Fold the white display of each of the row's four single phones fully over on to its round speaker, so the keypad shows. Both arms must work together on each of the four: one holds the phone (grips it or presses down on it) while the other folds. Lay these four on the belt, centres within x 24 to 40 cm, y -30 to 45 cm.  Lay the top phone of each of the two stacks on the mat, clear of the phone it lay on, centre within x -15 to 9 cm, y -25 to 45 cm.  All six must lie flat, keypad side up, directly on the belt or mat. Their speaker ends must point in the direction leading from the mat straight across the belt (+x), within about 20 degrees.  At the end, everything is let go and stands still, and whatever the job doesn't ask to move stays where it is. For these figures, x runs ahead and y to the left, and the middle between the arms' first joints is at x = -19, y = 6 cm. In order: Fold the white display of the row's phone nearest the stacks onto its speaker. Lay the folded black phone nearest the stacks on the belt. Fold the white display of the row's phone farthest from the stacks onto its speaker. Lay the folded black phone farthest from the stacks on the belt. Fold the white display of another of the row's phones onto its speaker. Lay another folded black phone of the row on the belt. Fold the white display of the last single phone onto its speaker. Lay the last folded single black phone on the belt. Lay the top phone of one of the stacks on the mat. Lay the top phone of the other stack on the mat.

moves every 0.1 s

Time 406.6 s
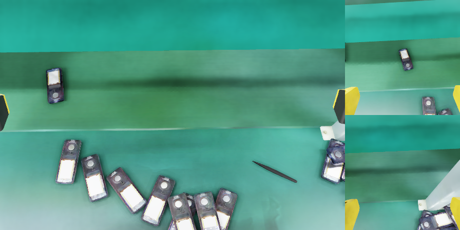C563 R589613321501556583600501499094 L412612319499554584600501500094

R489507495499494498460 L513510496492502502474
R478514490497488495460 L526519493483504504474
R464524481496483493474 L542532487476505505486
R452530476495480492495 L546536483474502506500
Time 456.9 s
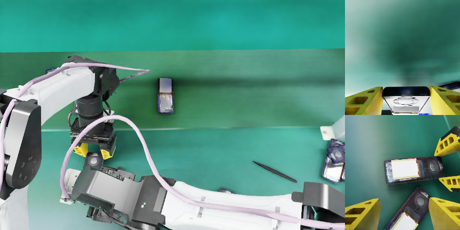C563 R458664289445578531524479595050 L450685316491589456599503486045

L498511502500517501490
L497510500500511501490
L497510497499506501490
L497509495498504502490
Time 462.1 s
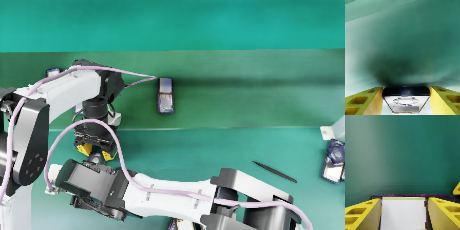C563 R442683299443576532522476595046 L451689317489590458597501475045

R513500509505503495489
R513496510504504496492
R513491509504504497483
R513486510503504499487
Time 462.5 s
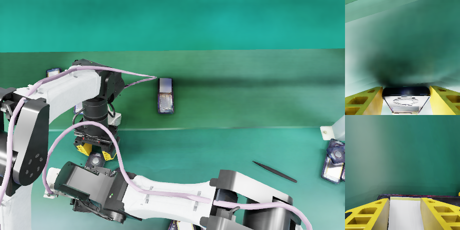C563 R441684297443576531519476595029 L451689317489590459597501475045

R514481513504505499483
R515476517504505500489
R517473524507506501489
R519469531510506501494
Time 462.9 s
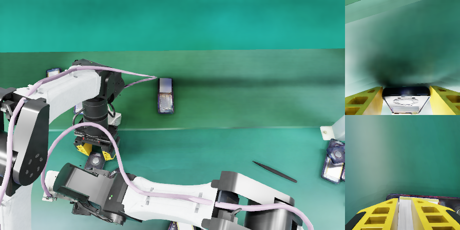C563 R441682295441576528516477596011 L451689317489590459597501475045

R521471537515507499500
R522474543519508498500
R523480546523509496500
R524483549527510495500
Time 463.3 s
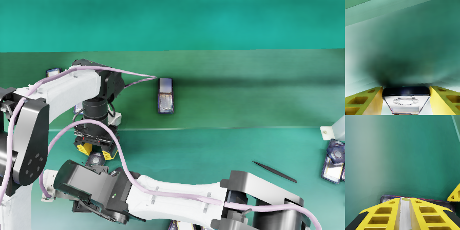C563 R441677297438572531512470594009 L451689318489591459597501475045

R525485550529511494500
R526487549531513493500 L500500498
R527489546526514493500 L500500497
R529493539520514493500 L500500497
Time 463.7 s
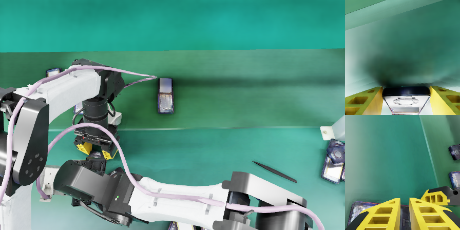C563 R441672304439562549516449585009 L451689318488591460597501474045

R528497526512511492500 L500500497
R521496513507507494500 L500500498
R512490502505503497500
R508487496503501499500 L501500502
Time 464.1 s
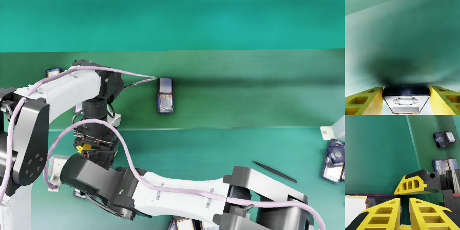C563 R445673311446561557519442580009 L451689316488590458597501475045

R507485494 L501501503
R507484493 L501501503
R506484493 L501501503
R506484494 L501500503
